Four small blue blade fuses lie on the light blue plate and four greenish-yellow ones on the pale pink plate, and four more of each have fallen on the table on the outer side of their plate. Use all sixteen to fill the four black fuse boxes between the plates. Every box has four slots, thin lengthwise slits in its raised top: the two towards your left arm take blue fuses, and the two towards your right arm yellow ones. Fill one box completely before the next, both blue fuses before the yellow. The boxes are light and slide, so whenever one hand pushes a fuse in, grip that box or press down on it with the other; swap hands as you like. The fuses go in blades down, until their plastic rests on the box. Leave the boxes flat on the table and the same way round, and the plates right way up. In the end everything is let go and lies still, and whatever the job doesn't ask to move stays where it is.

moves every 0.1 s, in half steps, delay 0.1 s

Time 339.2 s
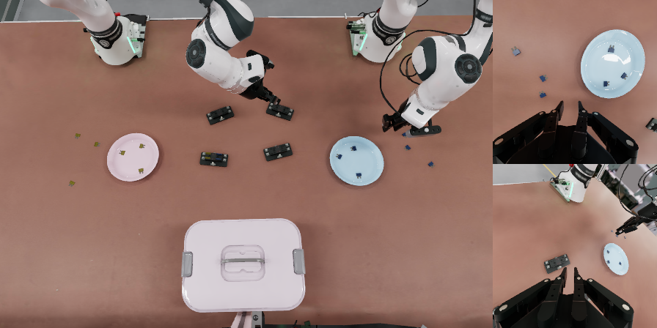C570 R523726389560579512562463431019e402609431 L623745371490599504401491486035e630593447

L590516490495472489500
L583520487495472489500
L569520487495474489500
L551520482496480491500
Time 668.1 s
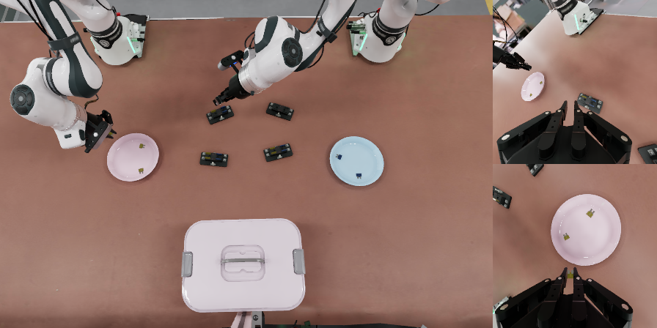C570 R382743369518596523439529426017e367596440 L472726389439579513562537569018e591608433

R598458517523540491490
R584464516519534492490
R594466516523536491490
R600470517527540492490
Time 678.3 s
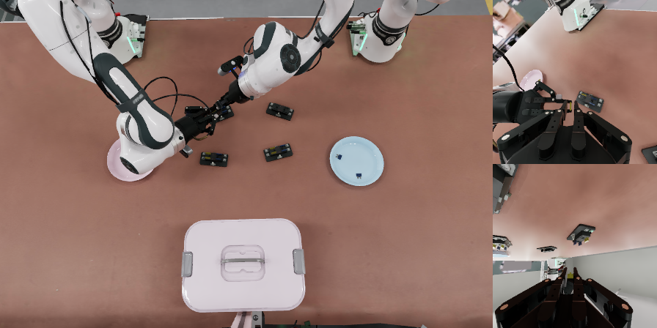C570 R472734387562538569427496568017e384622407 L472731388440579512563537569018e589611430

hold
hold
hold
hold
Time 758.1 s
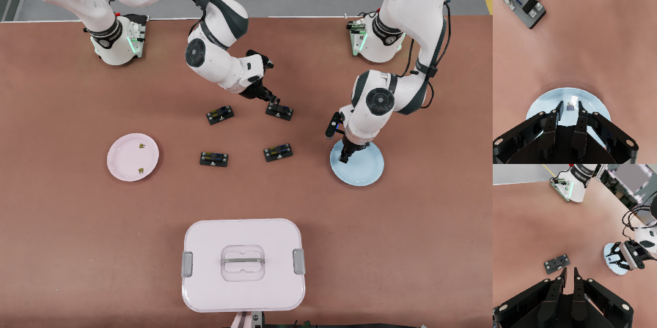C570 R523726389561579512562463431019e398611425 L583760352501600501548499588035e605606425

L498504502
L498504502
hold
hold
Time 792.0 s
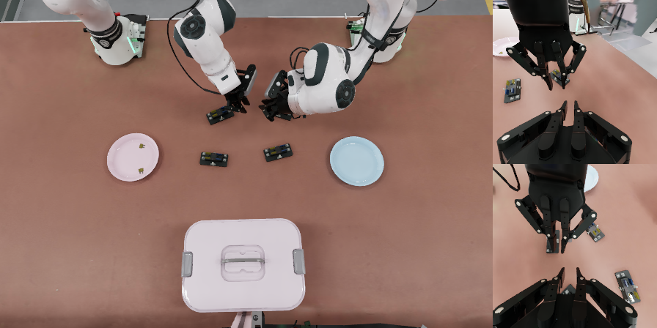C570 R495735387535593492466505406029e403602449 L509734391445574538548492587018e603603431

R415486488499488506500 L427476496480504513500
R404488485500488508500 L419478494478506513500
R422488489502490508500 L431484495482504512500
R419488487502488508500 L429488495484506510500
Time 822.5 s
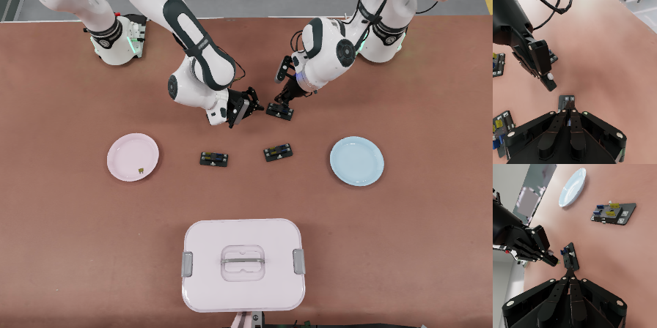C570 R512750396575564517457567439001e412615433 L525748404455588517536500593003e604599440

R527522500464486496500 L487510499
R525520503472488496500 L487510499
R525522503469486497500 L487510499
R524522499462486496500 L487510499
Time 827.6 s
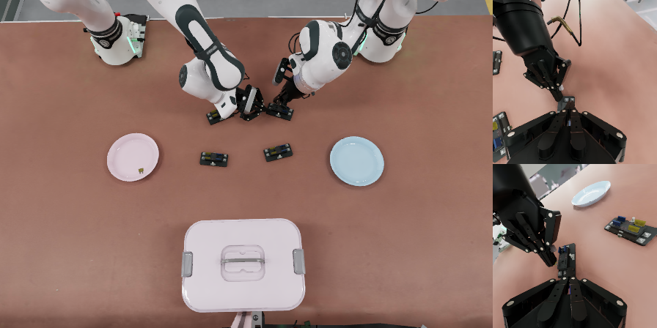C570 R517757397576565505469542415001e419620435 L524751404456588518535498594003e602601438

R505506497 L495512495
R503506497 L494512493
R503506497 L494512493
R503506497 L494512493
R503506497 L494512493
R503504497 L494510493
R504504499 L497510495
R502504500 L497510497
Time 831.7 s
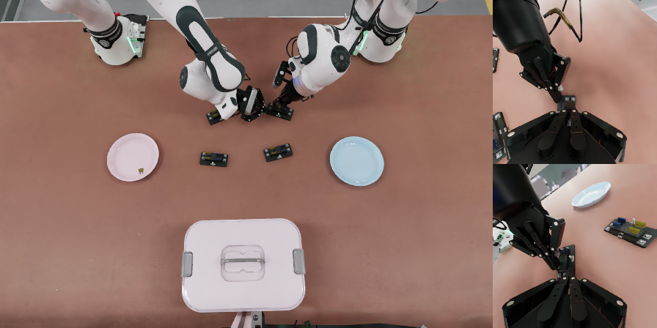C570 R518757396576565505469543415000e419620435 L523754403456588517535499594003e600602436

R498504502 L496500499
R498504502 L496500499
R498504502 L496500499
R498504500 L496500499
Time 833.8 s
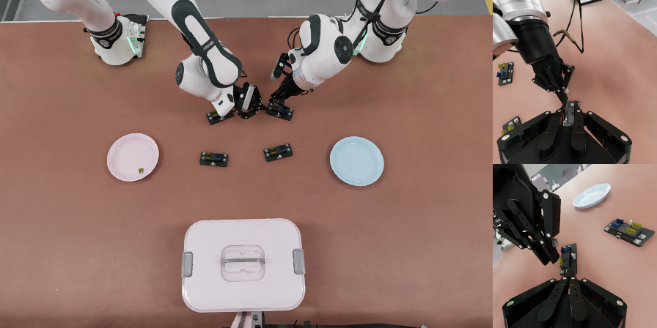C570 R514752397575566505469542415001e415616437 L519742402452587515538505592018e605598442

R432414489511510512527 L465438500493516506500
R422418483509512512514 L458448497495514505500
R412428481509512514500 L454454496495512503500
R402434475510514516500 L448458495495514503500
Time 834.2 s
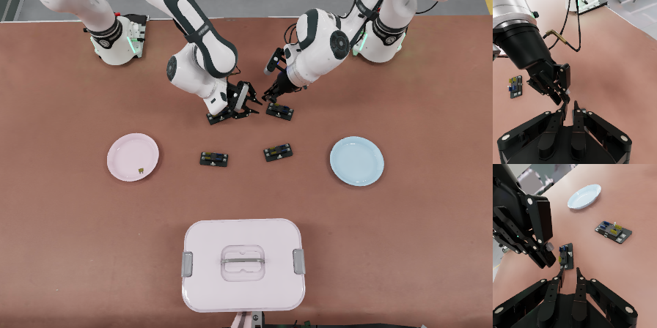C570 R506746393569572505461543418029e410610439 L512736399450585514544511589018e605598443

R395436470510514516500 L441462493495512503500
R392436467509514514500 L437470494497512503500
R388440468509516514500 L437476492497512503500
R409444479508512510500 L452482494498508500500
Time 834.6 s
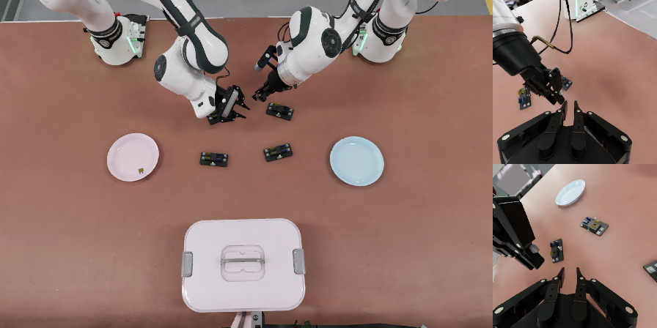C570 R493744386562578504452542423029e404606440 L502731397447584514549516586018e603599442

R412446483508512510500 L449482493496508501500
R410450483508512510500 L446482489496508501500
R403450477509514512500 L440478487495510503500
R419452485508512508500 L450480489494506501500
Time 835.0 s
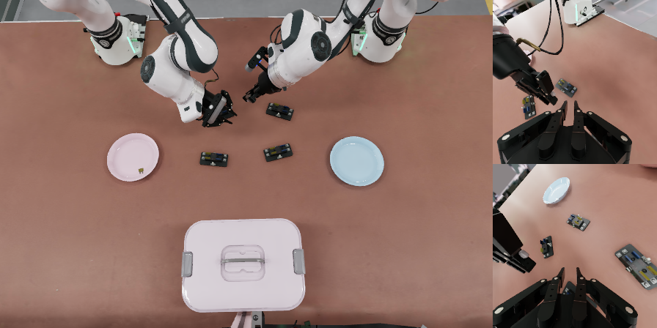C570 R482743380556583503445540427029e400603440 L495730396446583515552519583018e600601439

R416452484508512508500 L448482489494508501500
R412454483508512508500 L446482489492508502500
R403456477509514512500 L440480487492510502500
R419456485508512508500 L450482489492508502500
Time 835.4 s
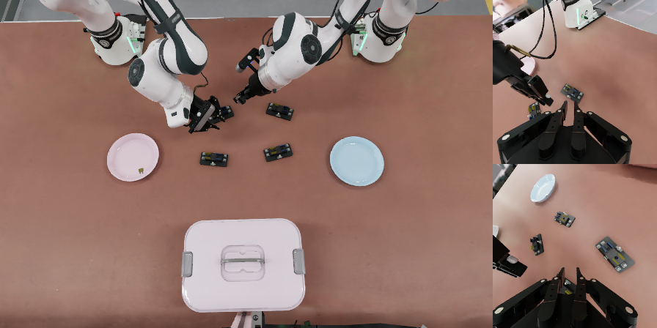C570 R471742374550586503438538431029e396602440 L487729393444581515554523581018e597604436

R419458485506512509500 L455484490492508502500
R416460484506512509500 L457486489492508502500
R407462480507514511500 L455484490490510502500
R423460486506514509500 L463484492490510502500
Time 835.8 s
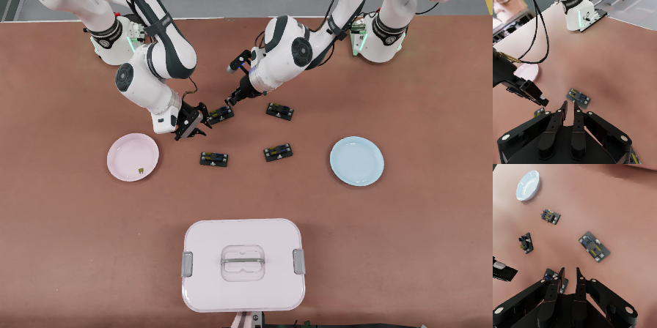C570 R460742368544590503432535436029e393601440 L480729391442580514556526579018e595606433

R421462485506514509500 L468484495490510502500
R418464483506514509500 L472484496488512503500
R411466479507516511500 L472482496488512503500
R425466486506514507500 L477482497490512502500
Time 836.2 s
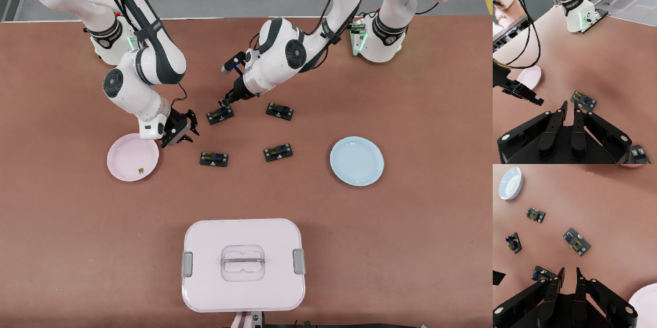C570 R449743363538592502426532441029e391600439 L475729390441579514558530576018e593608431

R425466484504514509500 L483484498490512502500
R424468482504514509500 L487484499488512503500
R417472476505516511500 L489484498488512503500
R433470482504514507500 L492484500490510502500
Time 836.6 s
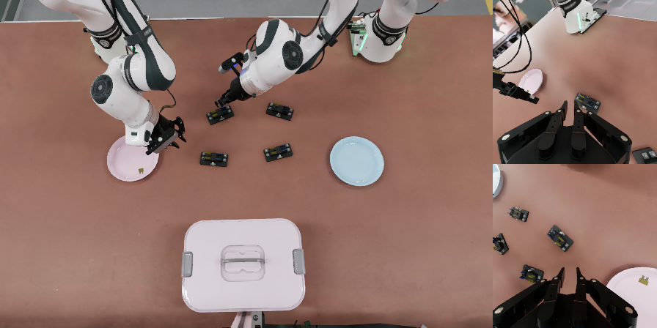C570 R439743358532595502421528445029e390600437 L473729390440579513560534573018e592609430

R430476479504516507500 L494482501492508502500
R428480473502516510500 L498482500494506501500
R421484467503518512500 L500482502496504501500
R437486473502514510500 L500480502
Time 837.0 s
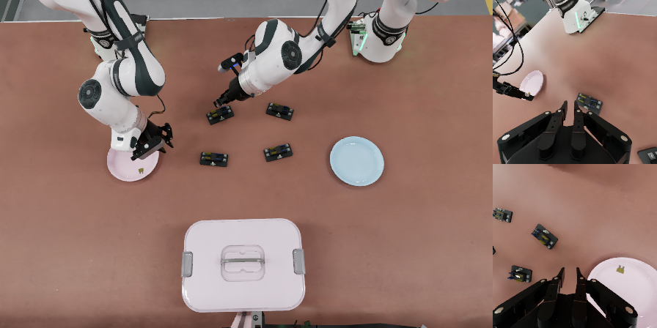C570 R426744353526597501416523451029e388600436 L472729389439579512561536570018e591610429

R436494469503516512500 L500480502
R434500463503516512500 L500480502
R427508457503518516500 L500482502
R443504466503514512500 L501482504
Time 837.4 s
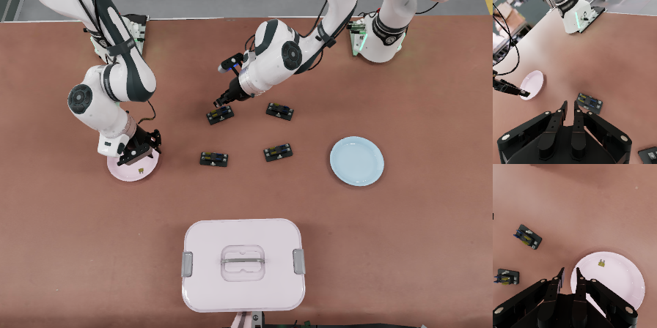C570 R416745349519598500412518457029e387601434 L472729389439578512561537570018e591610429

R445508465503516512500 L501482504
R452508470503516512500 L503484503
R455508471501516512500 L503484503
R464504475500514510500 L503484503
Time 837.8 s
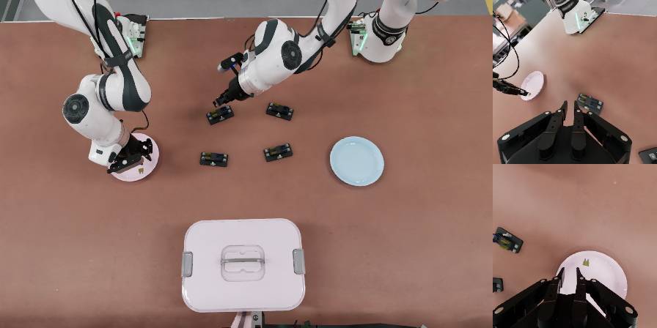C570 R409749345514599501408513462029e389604431 L472728389439578512561537570018e591610429

R471504480500516510500 L503484503
R478504482500516510500 L505486503
R482504485498514511500 L505486503
R487502487498514511500 L505486503
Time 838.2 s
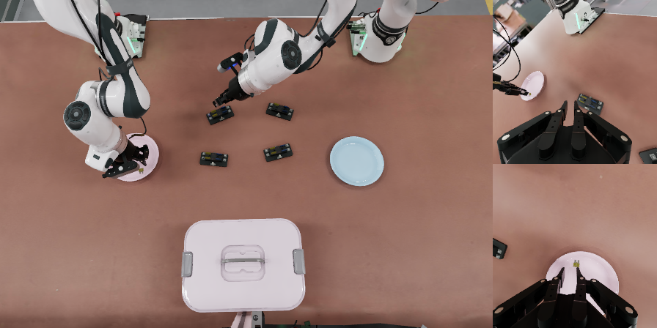C570 R404752342508600501406508467029e391606428 L472728389439578512561537570018e591610429

R489500488498512511500 L504486501
R493494489497510507500 L504486501
R496496491497510507500 L507488503
R496498491495510507500 L507488503
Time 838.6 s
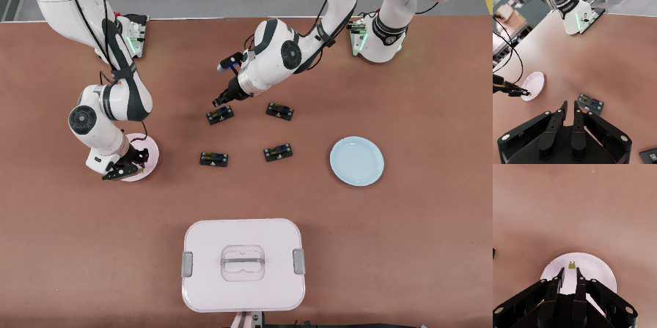C570 R402755341503600501404504472029e393608426 L471728389439578512561537570018e592610429

R496496493495510507500 L507488503
R500492492495508505500 L507488503
R501488494497506503500 L507488503
R501484494496506501500 L507488503
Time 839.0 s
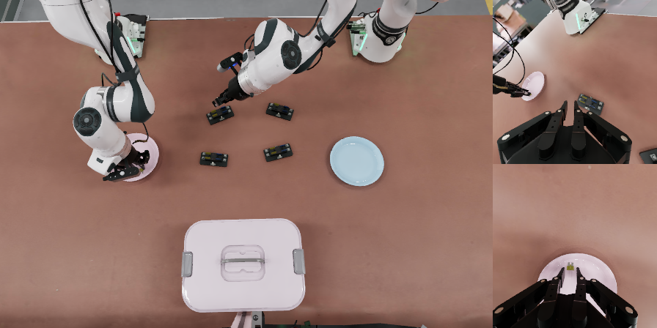C570 R401756341501600501404501474029e395609425 L471728389439578512561537570018e592610429

R501482494496504501500 L507488503
R501482494 L507490505
R501482496 L507492505
R501482496 L508498506
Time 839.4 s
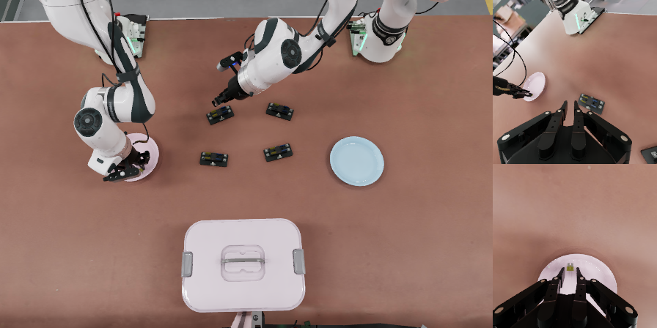C570 R401756341500600501403501474029e395609425 L471727389439578512562538569018e592610430

R501484496 L510500508
R501484496 L510502508
R501484496 L510502508
R501484496 L510502508
R501482496 L510502508
R502484498 L510502508
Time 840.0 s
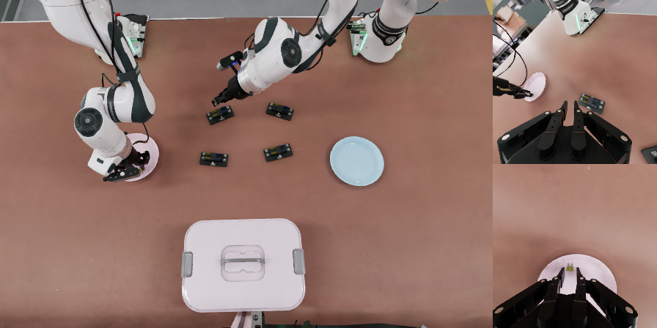C570 R401756340500600500403500474029e395609425 L471726389439578512562538568018e592609430

R502484502 L508502506
R502486502 L505500505
R503486503
R503486503
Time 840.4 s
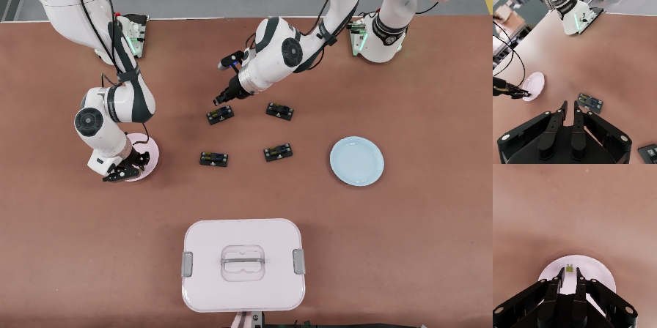C570 R401756340500600500403500475029e395609425 L472726390439579512562538569018e592609430

R503486503
R503486503
R503486503
R503486503
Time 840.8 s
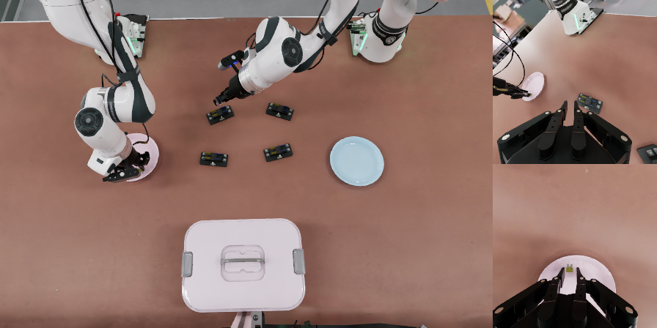C570 R401756340499600500403499475029e395609425 L472726390439579512562537569018e592609430

R503486505
R501488506
R500490508
R498494509
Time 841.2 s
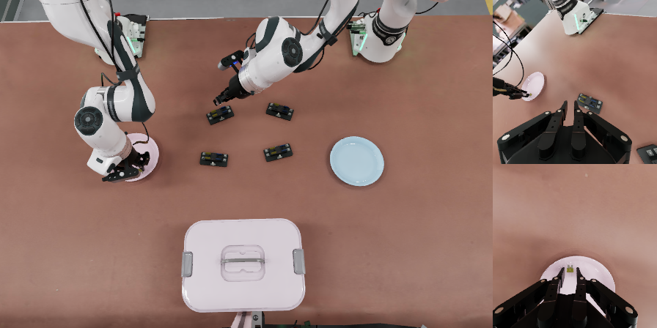C570 R402755339500600499403499475029e394609426 L472726390439579512562537569018e592609430

R498498511
R498498511
R498498511
R498498511
R498498511
R498498511
R498498511
R498498511
R498498511
R499498506
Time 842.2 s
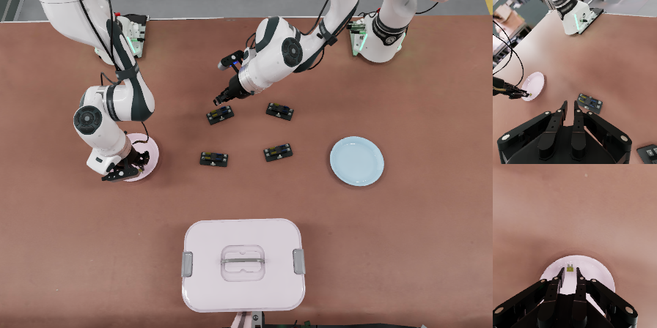C570 R401755340500600499403500475029e394608426 L472726390439579512562537569018e592609430

hold
hold
hold
hold
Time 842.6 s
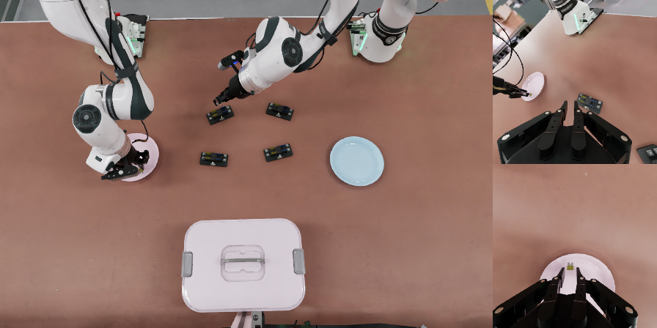C570 R401754340500600499403500476029e394608426 L472726390439579512562537569018e592609430

R502510500500504500500
R502518500
R502520498500506500500
R503524497
R505528493
R505528493
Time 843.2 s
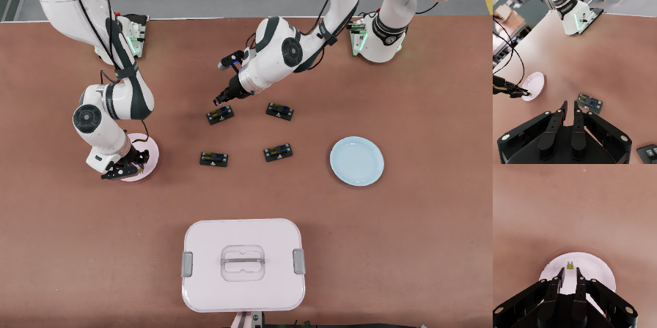C570 R401755341500600500403500477029e394608426 L472726390439579512562537569018e592609430

R504530489
R501530487
R501530485
R501530485
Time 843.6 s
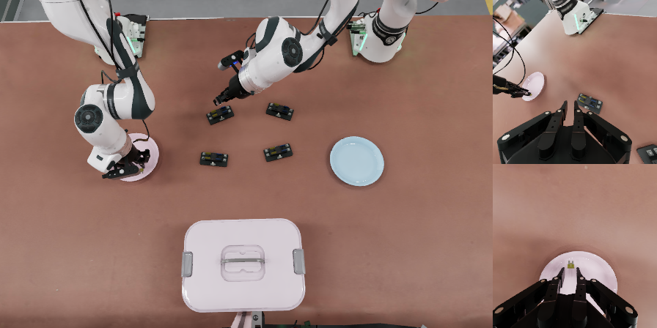C570 R401756342500600500403500477029e394608426 L472726390439579512562537569018e592609430

R503530485
R503528485
R503528485
R503528485
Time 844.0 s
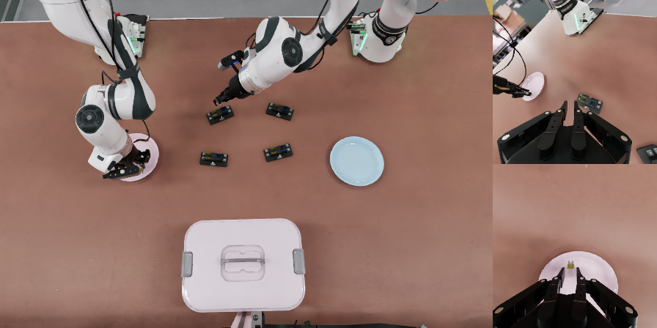C570 R401756342499600500403499477029e394608426 L472726390439579512562537569018e592609430

R502528483
R502528483
R502530483
R502528483
R502528483
R502526483
R502526483
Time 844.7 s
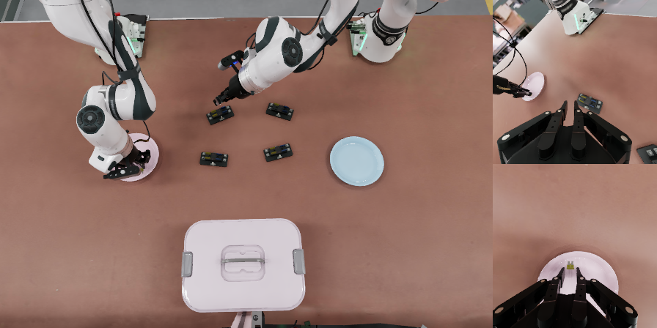C570 R401757342499600500403499477029e394609425 L472726390439579512562537569018e592609430

R504524483
R503522485
R503516487
R505510487
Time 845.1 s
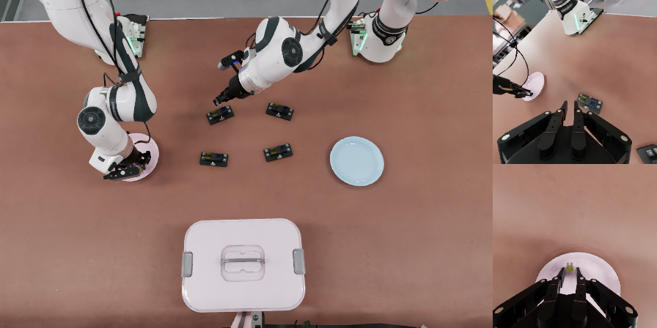C570 R401759342499600500402499478029e395610425 L472726390439579512562537569018e592609430

R507506486
R507504486
R507504486
R507504486
R505504487
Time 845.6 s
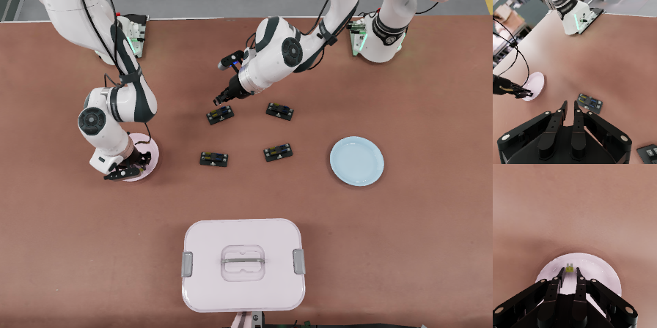C570 R401759341500600499402500479029e395610424 L472726390439579512562537569018e592609430

R502506491
R499504496
hold
hold
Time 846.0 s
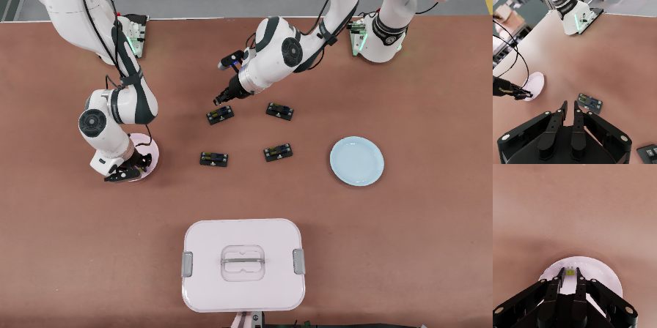C570 R402760340500600499402500480029e396611423 L472726390439579512562537569018e592609430

hold
R500500500502496500472
R500498500502498500472
R500498500502498500473
R498500502502498500484
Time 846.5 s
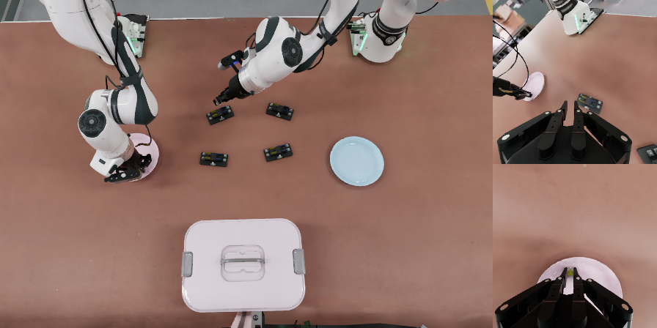C570 R402760340500600499402500479017e396611423 L472726390439579512562537569018e592609430

R499500504502498500484
R499500504502500500484
R501496504
R502490502
R501490504
R499490506
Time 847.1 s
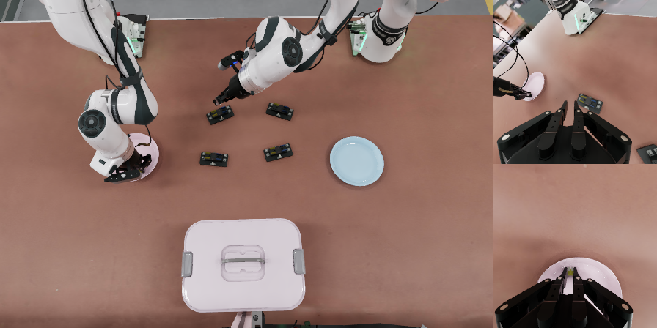C570 R402760339500600499402500478017e396611423 L472726390439579512562537569018e592609430

R496492511
R493492516
R492494518
R489494523
R487496525
R486498528
R488496527
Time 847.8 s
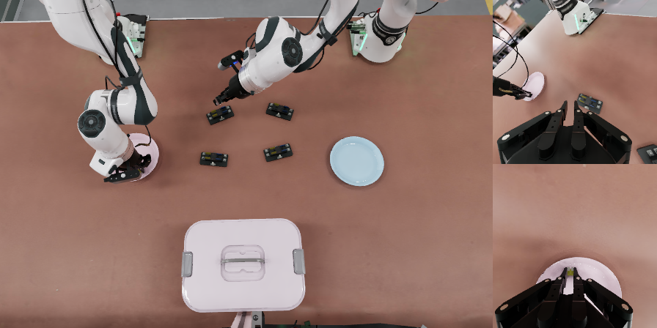C570 R401760340500600499402500479017e395611423 L472726390439579512562537569018e592609430

R488496527
R488496527
R488496527
R488496527
R489496525
R491496523
R495496515
R499496506
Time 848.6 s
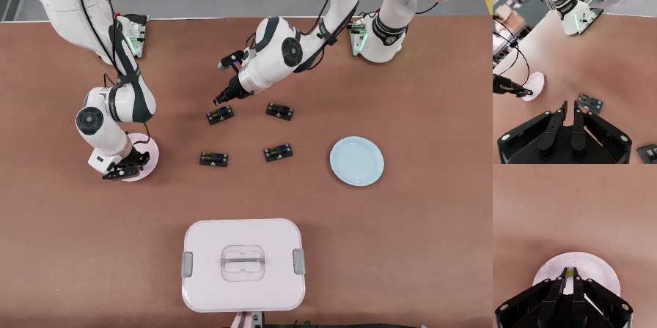C570 R400760343500600499402500479017e395610424 L472726390439579512562537569018e592609430

R501496504
R500496502
R500496502
R500496502
R500496502
R500496502
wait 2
R502496500
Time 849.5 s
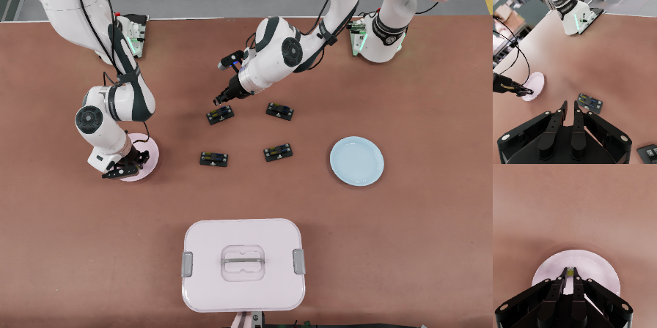C570 R400760343500600500402500479017e394609425 L472726390439579512562537569018e592609430

R502496498
R503496497
R503496497
R502498498500498500519
R502498498500498500519
R502494498500500500519
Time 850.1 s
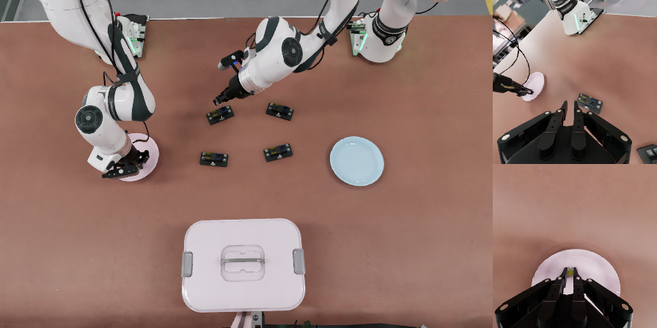C570 R400760344500600500402500478025e394609425 L472726390439579512562537569018e592609430

R502490498500500500510
R503478495
R503466495
R503454497
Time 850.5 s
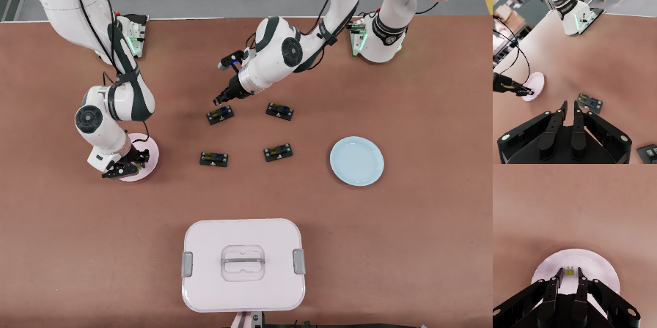C570 R399759343501600500402501478036e394609425 L472726390439579512562537569018e592609430

R504448499
R503460495
R504474491
R502488489
